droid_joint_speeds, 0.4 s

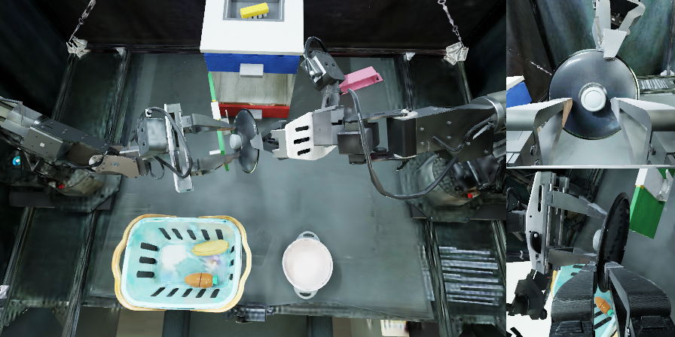R joints 15 -10 8 -37 47 101, -36 5 329, 24 78 -58, 43 -62 -65, 5. L joints -19 -21 47 123 37 -121, -17 52 289, 21 -97 -7, -96 -20 -17, 41. Camera -244 3 777, 34 2 -94, 3 -100 -1

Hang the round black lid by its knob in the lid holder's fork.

[0.00, 0.00, 0.00, 0.00, 0.00, 0.00, 1.00, -0.12, -0.16, 0.11, -0.17, 0.06, 0.16, 0.35]
